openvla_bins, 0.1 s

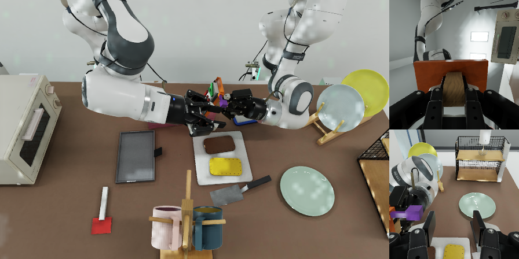R 68 -33 730, 91 13 39, 12 82 -56, 49. L 76 -93 857, -91 -16 -38, -40 57 72, 25. Camera 894, 3 -59 -81

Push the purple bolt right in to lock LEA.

129 128 129 128 128 128 145 128 128 128 128 128 128 1
